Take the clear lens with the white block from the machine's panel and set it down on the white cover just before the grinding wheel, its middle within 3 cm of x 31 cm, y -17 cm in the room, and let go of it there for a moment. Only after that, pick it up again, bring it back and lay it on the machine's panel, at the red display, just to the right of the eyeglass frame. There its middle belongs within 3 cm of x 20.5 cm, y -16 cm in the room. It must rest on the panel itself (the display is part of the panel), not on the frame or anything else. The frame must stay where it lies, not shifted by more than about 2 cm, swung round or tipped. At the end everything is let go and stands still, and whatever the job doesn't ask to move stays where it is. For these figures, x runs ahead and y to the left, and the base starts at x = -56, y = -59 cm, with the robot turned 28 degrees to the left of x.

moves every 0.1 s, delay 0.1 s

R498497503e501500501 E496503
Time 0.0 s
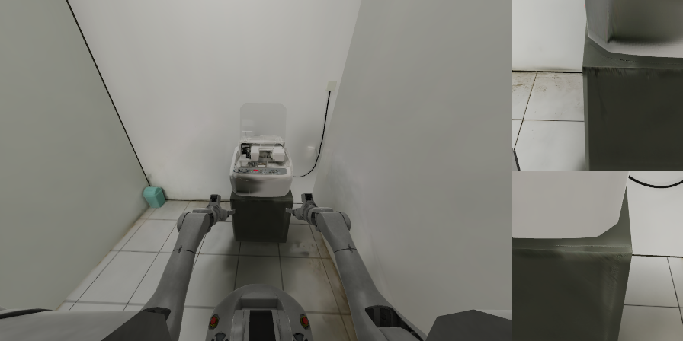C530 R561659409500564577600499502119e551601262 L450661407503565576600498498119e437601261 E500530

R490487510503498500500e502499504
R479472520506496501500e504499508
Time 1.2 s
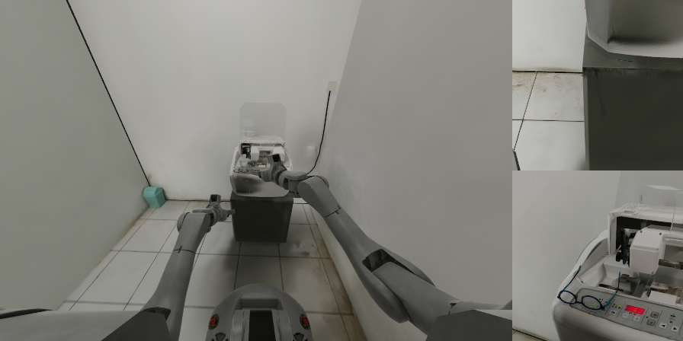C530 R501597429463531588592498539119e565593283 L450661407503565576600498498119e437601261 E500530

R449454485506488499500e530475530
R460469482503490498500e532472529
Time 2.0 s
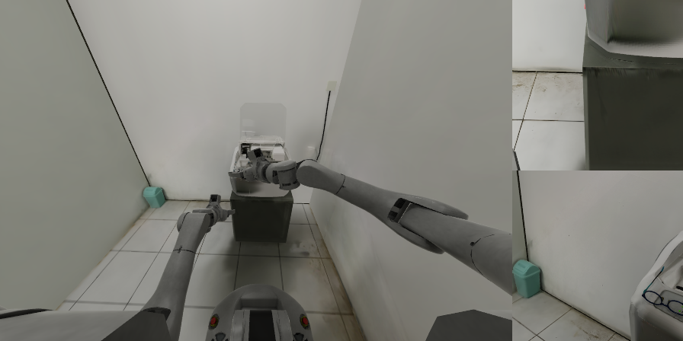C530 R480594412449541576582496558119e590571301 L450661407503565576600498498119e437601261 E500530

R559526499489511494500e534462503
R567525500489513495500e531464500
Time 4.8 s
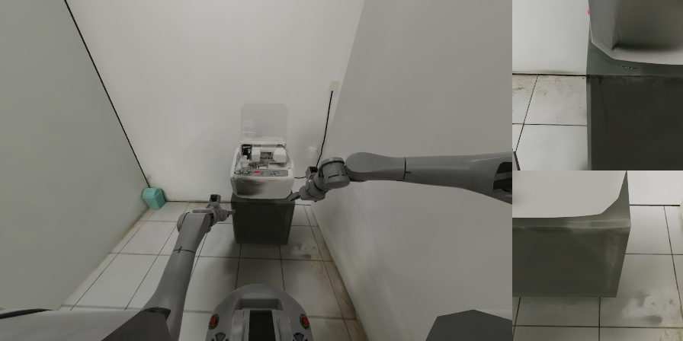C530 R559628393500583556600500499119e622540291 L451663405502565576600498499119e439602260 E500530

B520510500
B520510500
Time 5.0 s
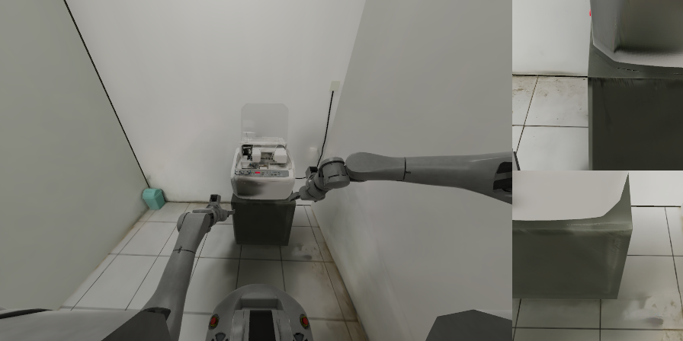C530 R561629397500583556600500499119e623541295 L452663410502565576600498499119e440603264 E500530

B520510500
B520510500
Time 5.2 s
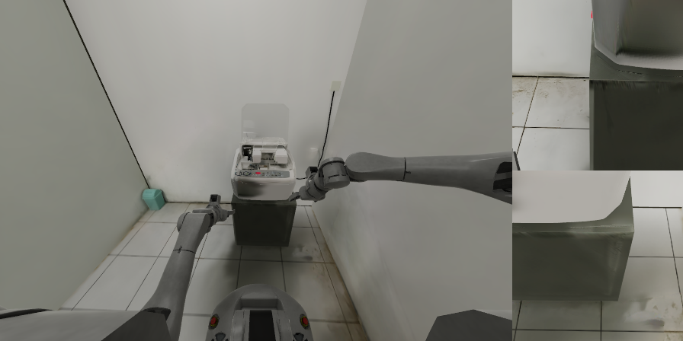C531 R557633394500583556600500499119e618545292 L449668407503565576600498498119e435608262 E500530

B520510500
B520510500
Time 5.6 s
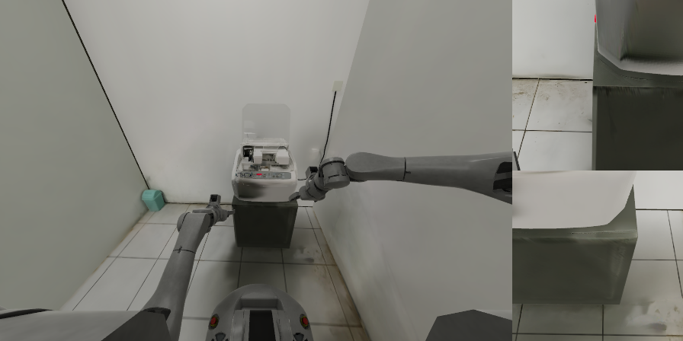C530 R560628395500583556600500499119e622540293 L452663409502565576600498499119e439603263 E500530

B520510500
B520510500
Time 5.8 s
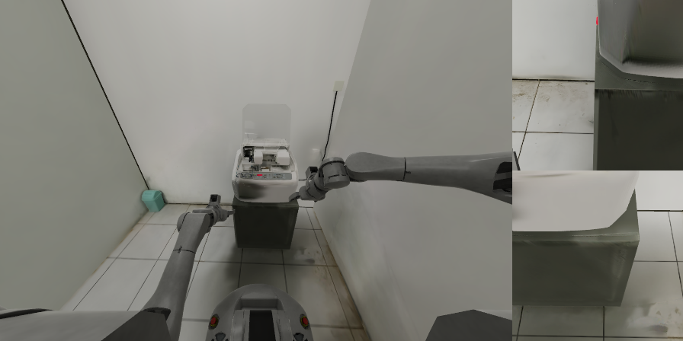C530 R560630397501583556600500499119e622542295 L452665410503565576600498498119e438605265 E500530

B520510500
B520510500
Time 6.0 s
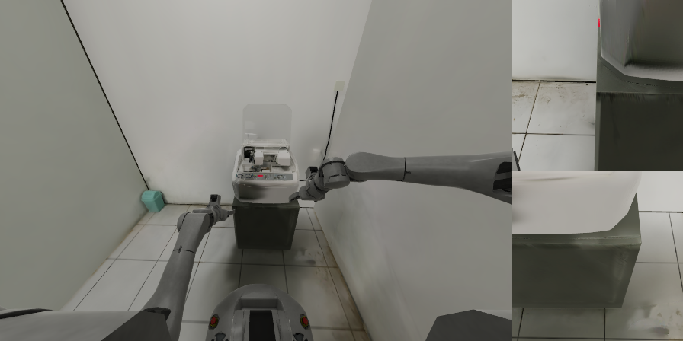C530 R559630396501583556600500498119e620542293 L451665410503565576600498497119e436605265 E500530

B520510500
B520510500
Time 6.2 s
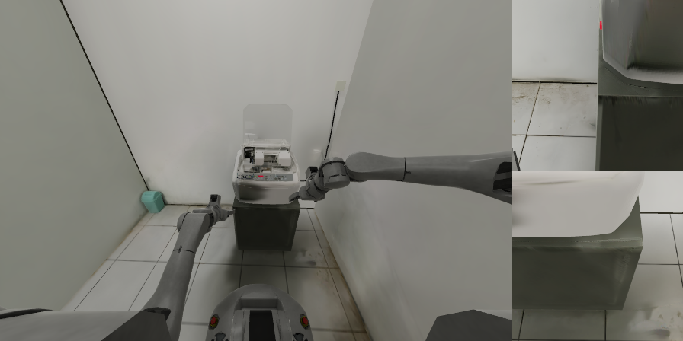C530 R559628396501583556600500498119e621540294 L451663410503565576600498498119e437603265 E500530

B520510500
B520510500
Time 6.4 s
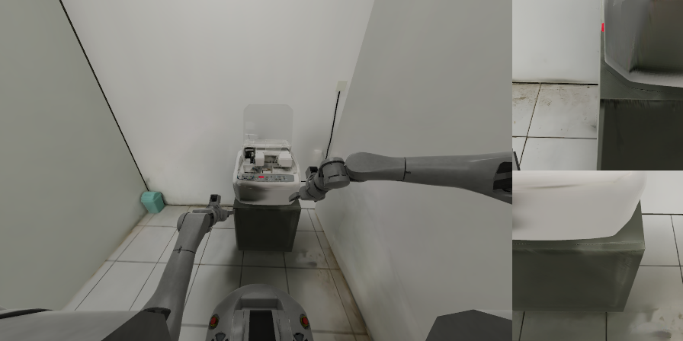C531 R563634396500583556600500499119e625546295 L455668409502565576600498499119e442608263 E500530

B520510500
B520510500
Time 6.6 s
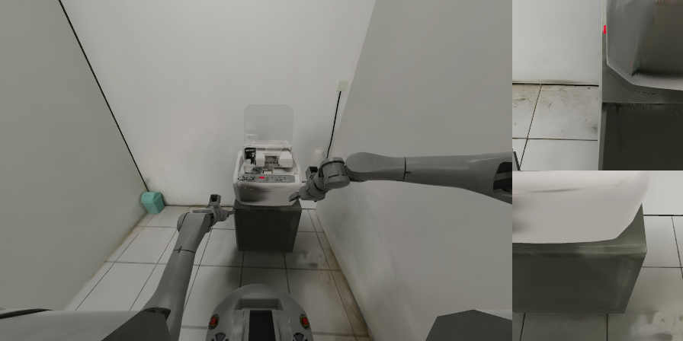C530 R560629394500583556600500499119e622541292 L452664408503565576600498498119e439604262 E500530

B520510500
B520510500
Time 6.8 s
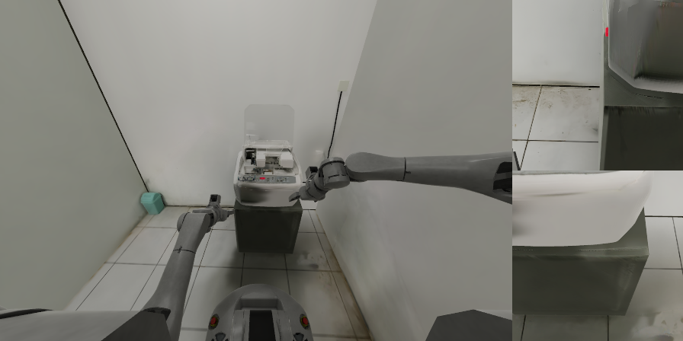C531 R560630395500583556600500500119e623542294 L452665408502565576600498499119e440604262 E500530

B520510500
B520510500
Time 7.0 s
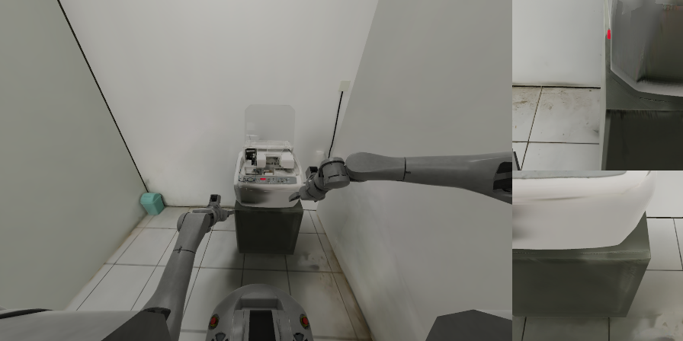C531 R563632394500583556600500500119e626544293 L455666406502565576600498499119e443606261 E500530

B520510500
B520510500
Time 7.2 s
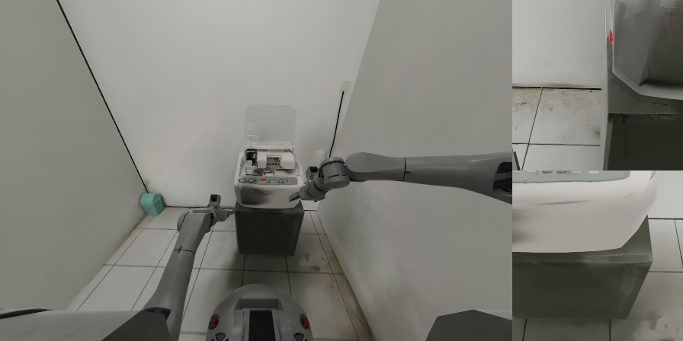C531 R559628395501583556600500497119e620540293 L452662410504565576600498497119e436602265 E500530

B520510500
B520510500
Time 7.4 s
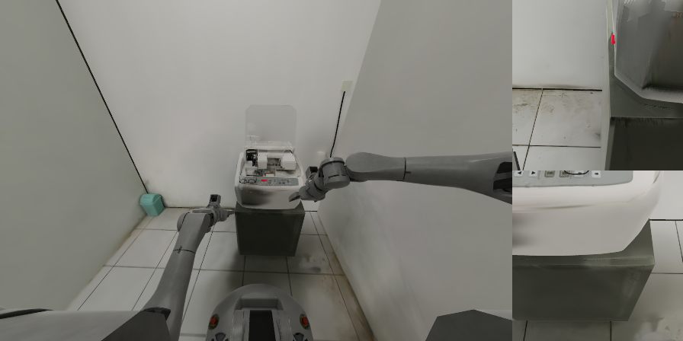C531 R559628395501583556600500497119e620540293 L452662410504565576600498497119e436602265 E500530

B520510500
B520510500
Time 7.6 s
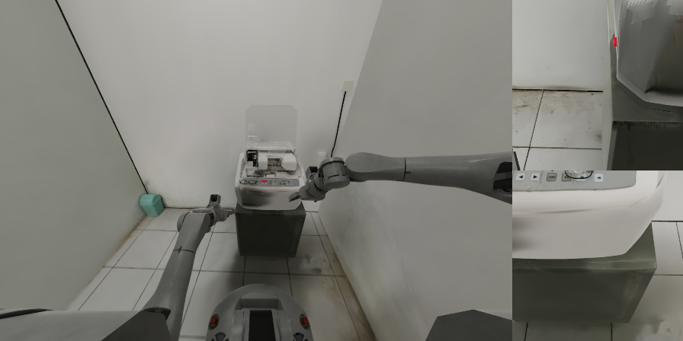C530 R560628391500583556600500499119e622540289 L451663404502565576600498499119e439603259 E500530

B520510500
B520509500
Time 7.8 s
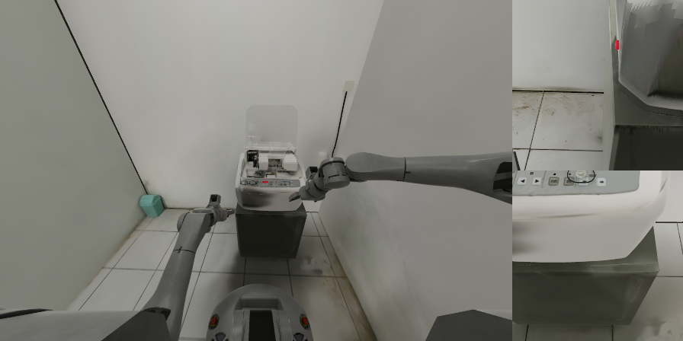C530 R561629396501583556600500498119e621541293 L453664410503565576600498498119e438603265 E500530

B520509500
B520510500
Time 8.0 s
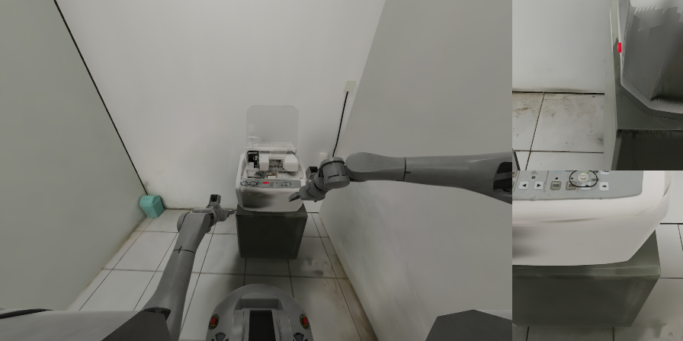C530 R561628394500583556600500499119e623540293 L453663408502565576600498499119e440603262 E500530

B520510500
B520510500
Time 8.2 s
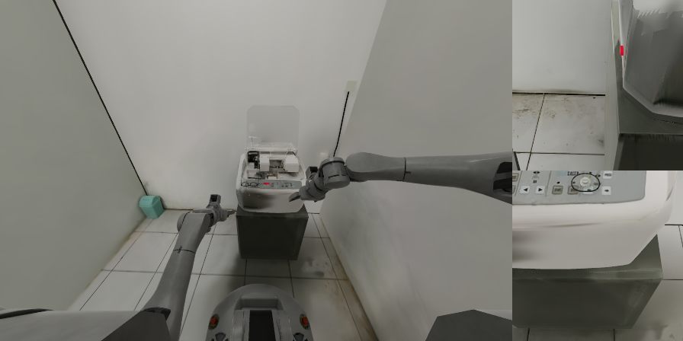C531 R559631394501583556600500497119e619543291 L452666409504565576600498497119e436605264 E500530

B520510500
B520510500
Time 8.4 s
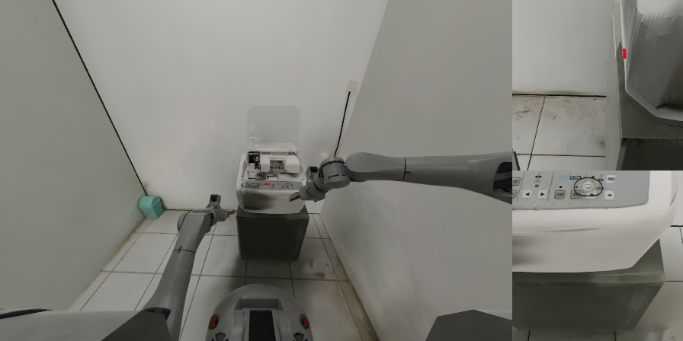C530 R560632394501583556600500498119e621543292 L452666408503565576600498498119e438606263 E500530

B520510500
B520510500
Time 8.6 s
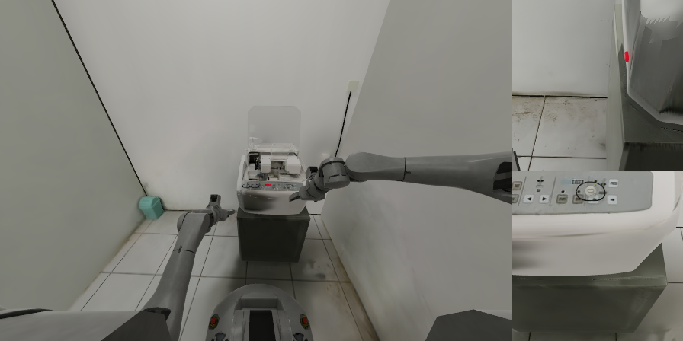C531 R559630396499583556600500502119e623542295 L450665406500565576600498501119e441604260 E500530

B520510500
B520510500
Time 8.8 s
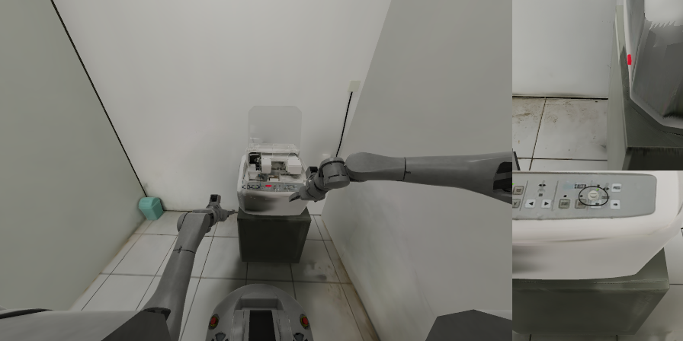C531 R560627395500583556600500499119e621539293 L452661409503565576600498498119e438601263 E500530

B520510500
B520510500
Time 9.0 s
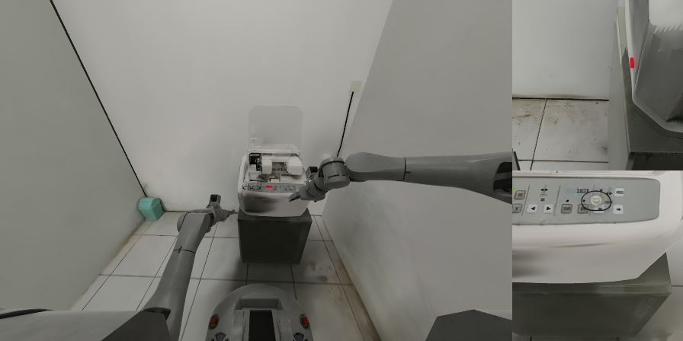C531 R560629394500583556600500499119e622541292 L452663407502565576600498499119e439603261 E500530

B520510500
B520510500
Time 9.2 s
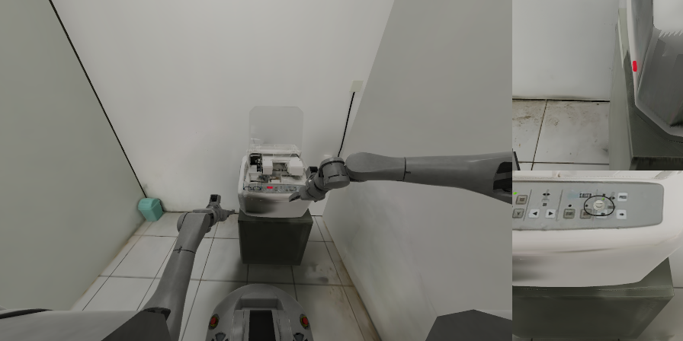C531 R559632394500583556600500500119e621544292 L451666407502565576600498499119e438606261 E500530

B520510500
B520510500
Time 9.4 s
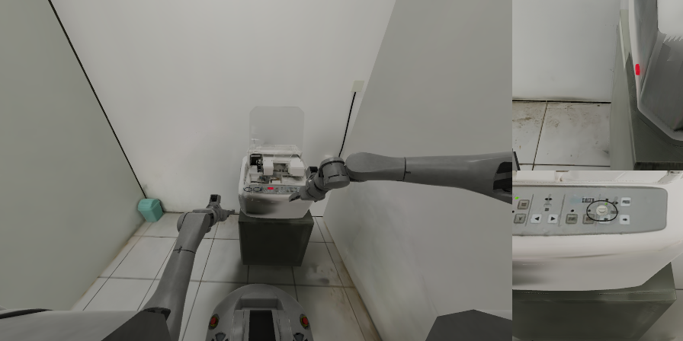C531 R560629394500583556600500500119e622541292 L452664406502565576600498499119e439604261 E500530

B520510500
B520510500
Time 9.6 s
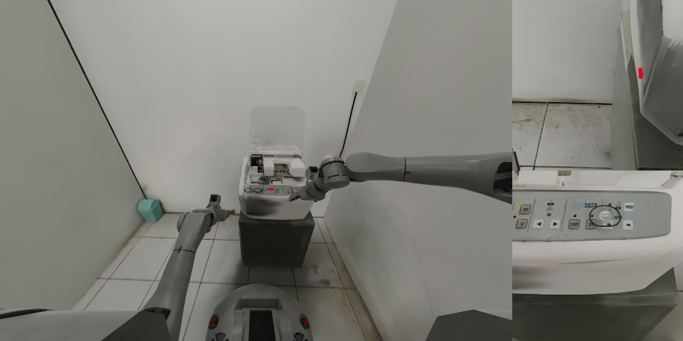C530 R561635393500583556600500499119e623547291 L453669406502565576600498499119e440609260 E500530

B520510500
B520510500
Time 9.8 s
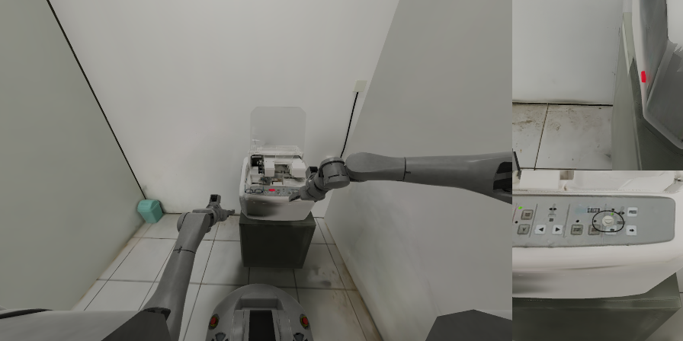C530 R556629396501583556600500498119e617541293 L448664409503565576600498498119e434603264 E500530

B520510500
B520510500
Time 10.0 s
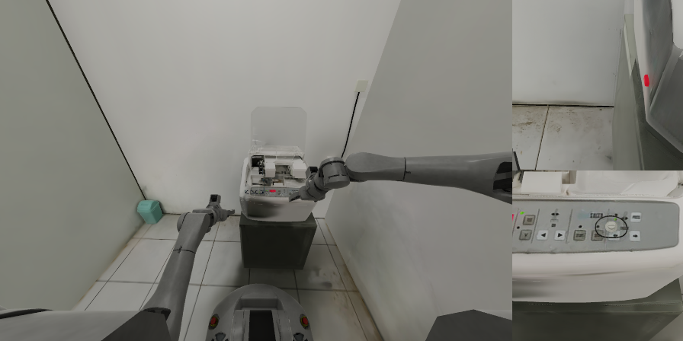C531 R561632393501583556600500499119e622544291 L453666407503565576600498498119e439606262 E500530

B520510500
B520510500
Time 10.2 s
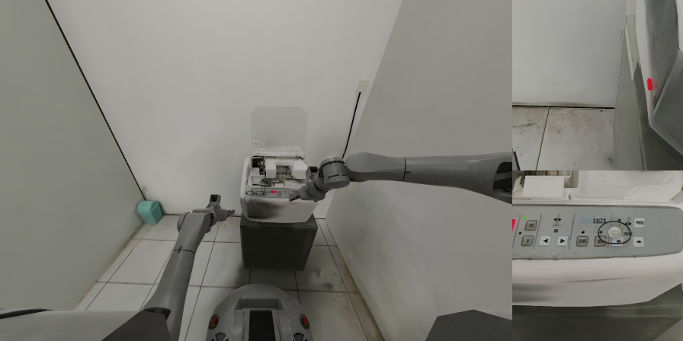C531 R563633392500583556600500499119e625545291 L455668405502565576600498499119e442608259 E500530

B520510500
B520510500
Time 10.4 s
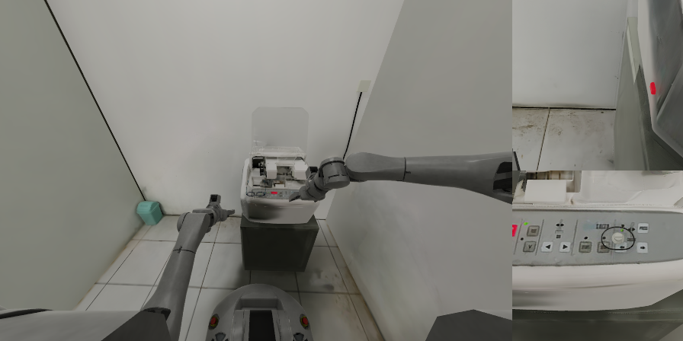C531 R559627395500583556600500500119e622539294 L451662408502565576600498499119e439601262 E500530

B520510500
B520510500
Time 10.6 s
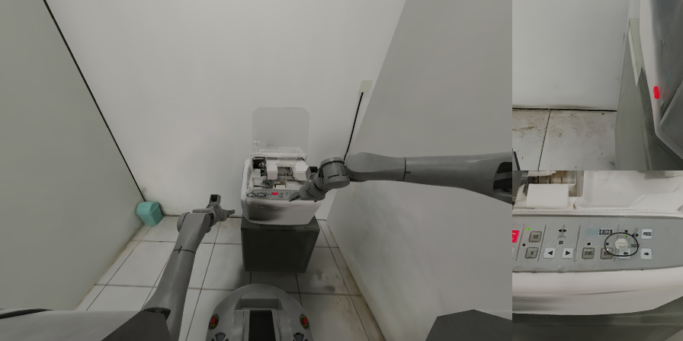C530 R559631396500583556600500499119e621542294 L451665410503565576600498498119e438605265 E500530

B520510500
B520510500
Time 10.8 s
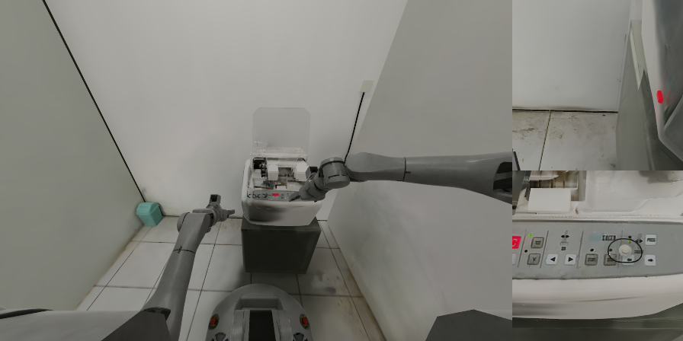C531 R561631394500583556600500499119e623543292 L453666408503565576600498498119e439606263 E500530

B520510500
B520510500
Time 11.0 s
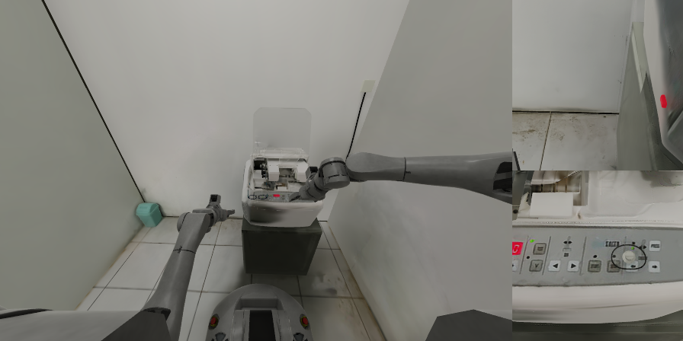C530 R559629397500583556600500500119e622541295 L451663409502565576600498499119e439603264 E500530

B520510500
B520510500
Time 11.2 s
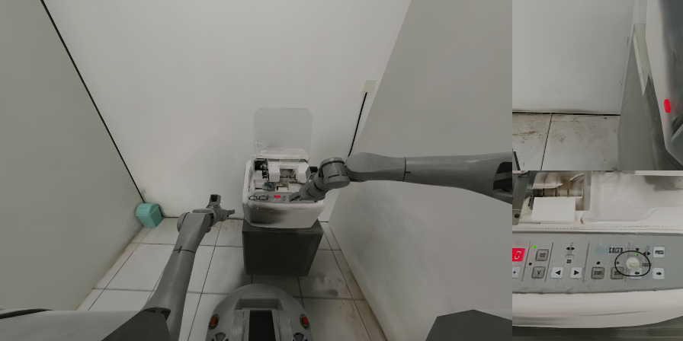C531 R556630395501583556600500498119e617542292 L449665409504565576600498497119e433605264 E500530

B520510500
B520510500
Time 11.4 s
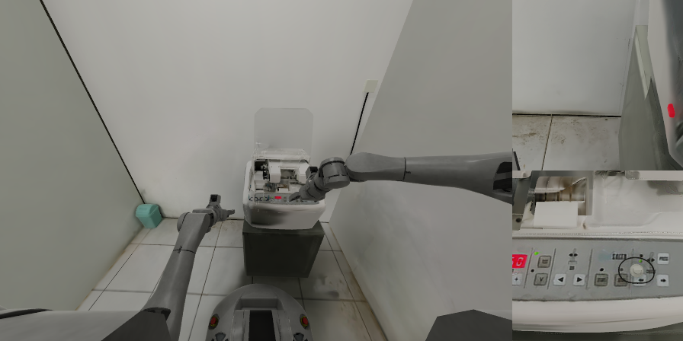C530 R556626396500583556600500499119e618538294 L448661409502565576600498499119e435601264 E500530

B520510500
B520510500
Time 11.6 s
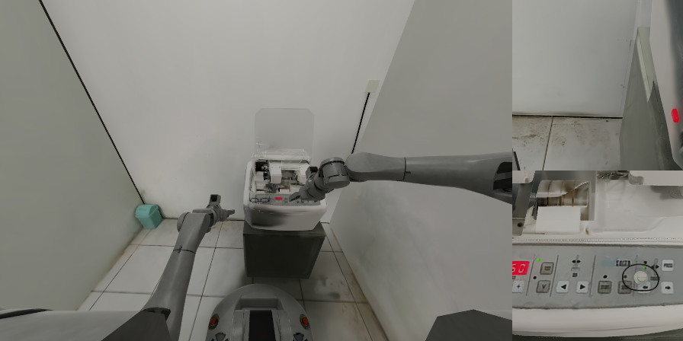C530 R561628396501583556600500498119e622539294 L453662410503565576600498498119e438602265 E500530

B515508500
B511506500
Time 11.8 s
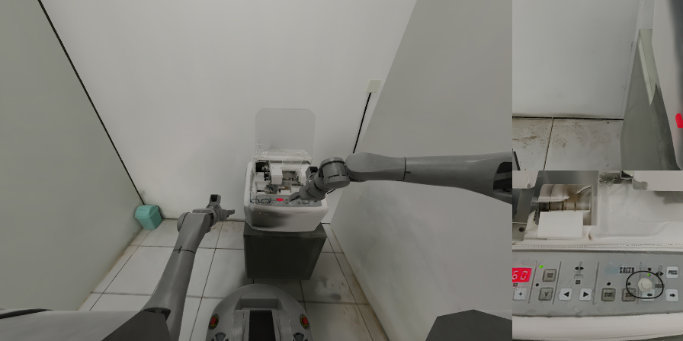C530 R561625397500583556600500499119e623537295 L453660410502565576600498499119e440599264 E500530

B507504500
hold
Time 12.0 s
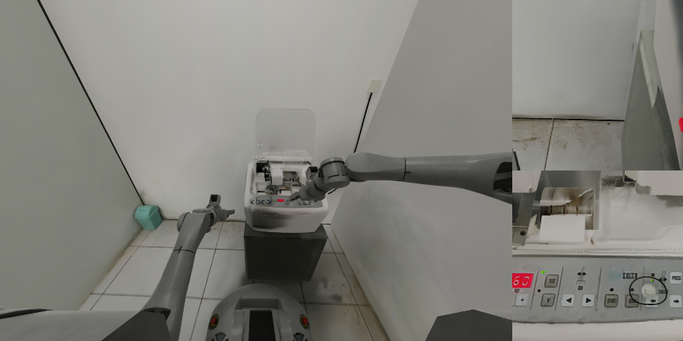C531 R559631389501583556600500498119e620543287 L451665403503565576600498498119e437605258 E500530

hold
hold
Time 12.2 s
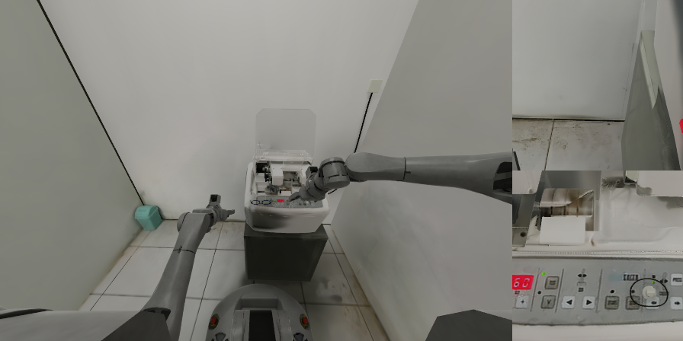C531 R559631389501583556600500498119e620543287 L451665403503565576600498498119e437605258 E500530

hold
R511507507499500499460
R520513513498501499460
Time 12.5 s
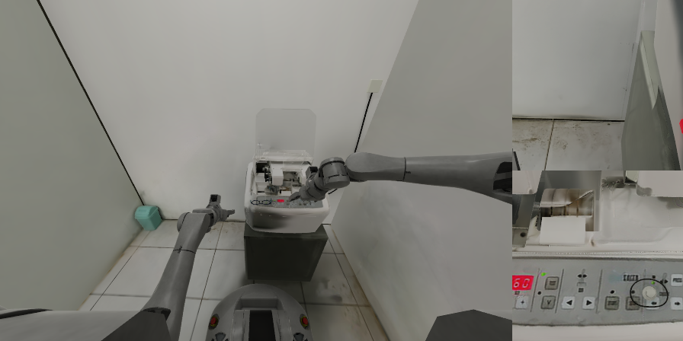C531 R559631389501583556600500498110e620543287 L451665403503565576600498498119e437605258 E500530

R523515515497501499460
R514510509498500500475
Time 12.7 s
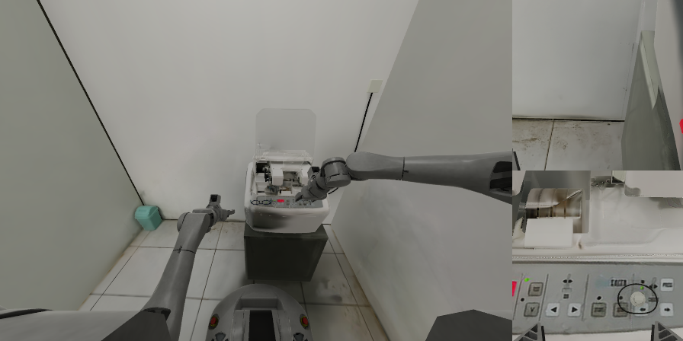C531 R563633392501584555600500497071e620543287 L451665403503565576600498498119e437605258 E500530

R512508506498500500484
R512509506e498495505
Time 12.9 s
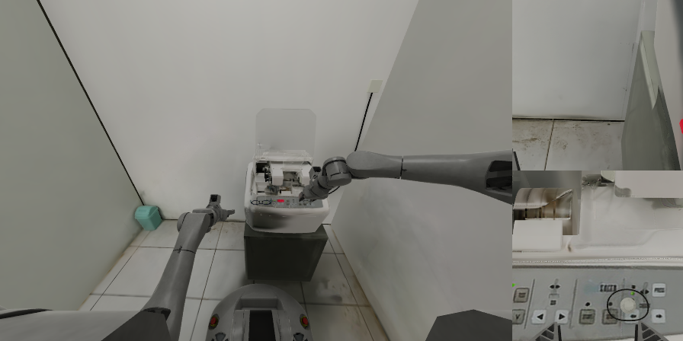C531 R566635394501584554600500497051e619543288 L451665403503565576600498498119e437605258 E500530

R512509506498501499500e497494506
R508501510
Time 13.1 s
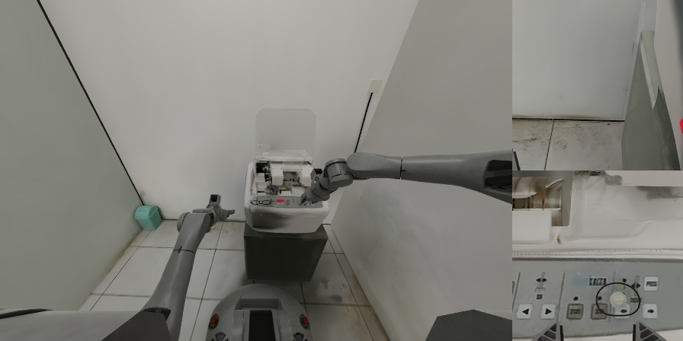C531 R569638394502585552600500497049e619542288 L451665403503565576600498498119e437605258 E500530

R506502508
R506505504
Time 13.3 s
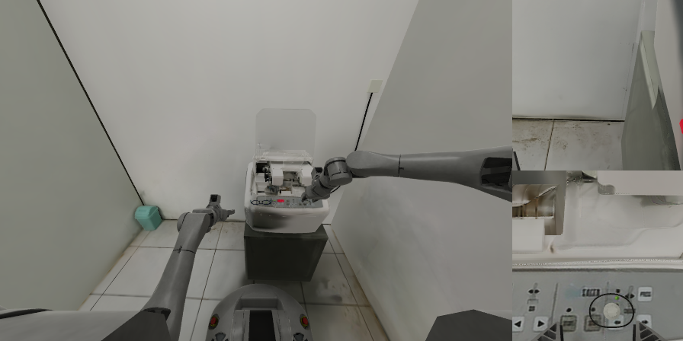C531 R570638397502585552600500496049e618541289 L451665403503565576600498498119e437605258 E500530

R506504503499500499500
R505505501
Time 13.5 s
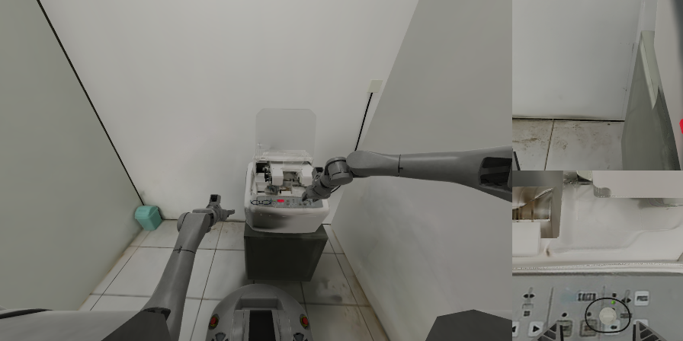C531 R571638398502585552600500496049e618541290 L451665403503565576600498498119e437605258 E500530

R504505501
R505505501498500500500
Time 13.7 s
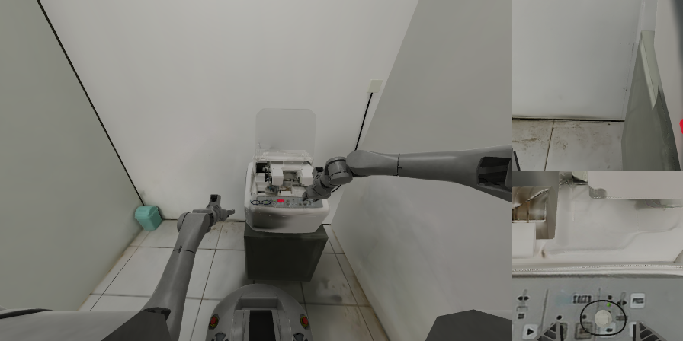C531 R572638398503585552600499495049e618541290 L451665403503565576600498498119e437605258 E500530

R505505501
R502503500
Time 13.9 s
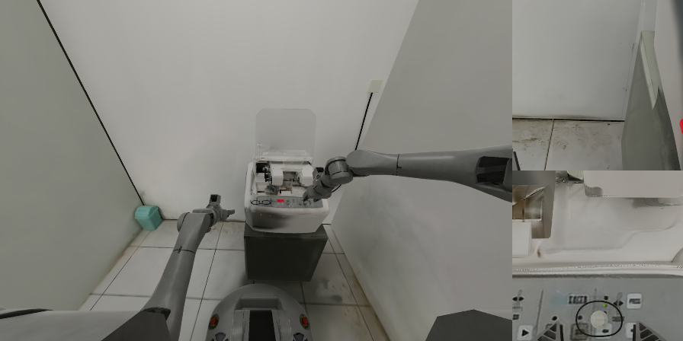C531 R573639399503586551600499495049e618541290 L451665403503565576600498498119e437605258 E500530

R500502499
R500502499
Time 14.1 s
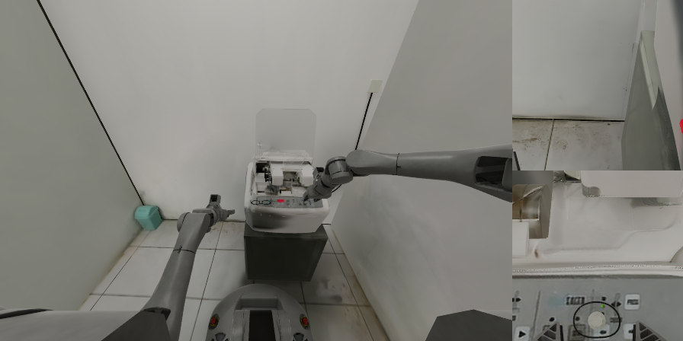C531 R573639399503586551600499495049e617541291 L451665403503565576600498498119e437605258 E500530

R500502499
R500502499
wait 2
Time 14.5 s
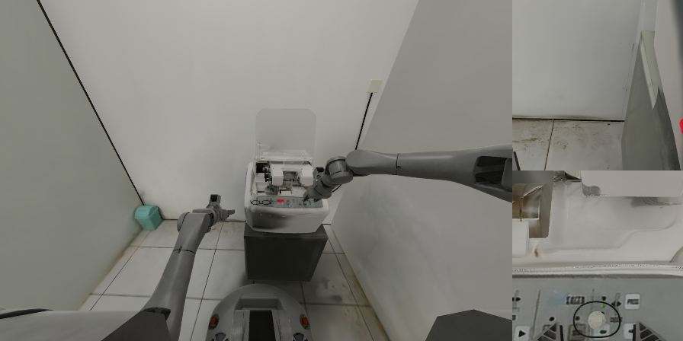C531 R573639399503586551600499495049e617541291 L451665403503565576600498498119e437605258 E500530

R500505505
R500507510
R500507511
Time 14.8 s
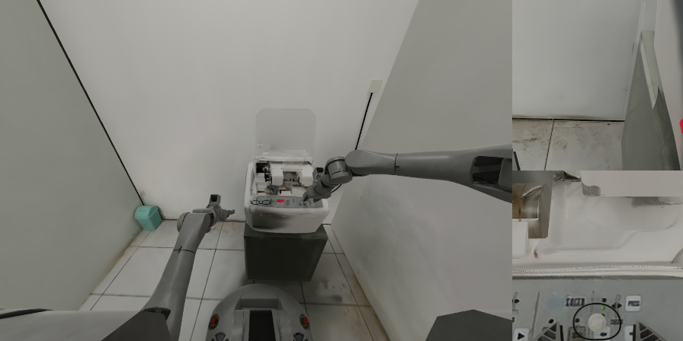C531 R573640400503586551600500495049e617542292 L451665403503565576600498498119e437605258 E500530

R500505509
R500504507
